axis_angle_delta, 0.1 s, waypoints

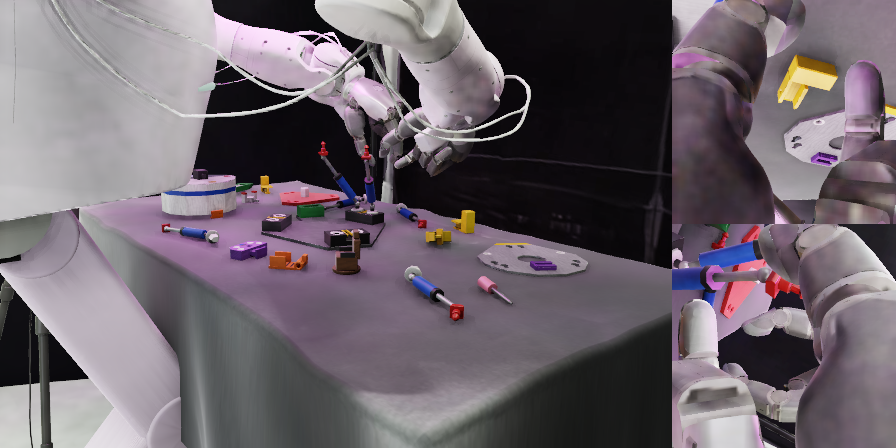R 468 -129 152, -38 72 -58, -88 -8 47, 34, tips -52 -75 197, -49 -117 196, -27 -78 95, -8 -80 90, 11 -87 79. L 557 -1 132, 12 -9 -99, 64 -75 14, 29, tips -50 76 193, -49 114 193, -30 81 94, -8 84 90, 10 90 79. Camera -225 -891 267, 58 78 -22, 80 -60 0

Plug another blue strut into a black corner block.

right position: 0.0 -0.1 0.0; rotation: -0.48 -0.06 0.88 0.3; gripper: 3.8; thumb: 0.0 0.0 0.0; index: 0.0 0.1 0.0
left position: 1.8 3.0 -3.0; rotation: 0.54 -0.84 0.09 6.1; gripper: 3.2; thumb: 0.0 0.0 0.0; index: 0.0 0.0 0.0
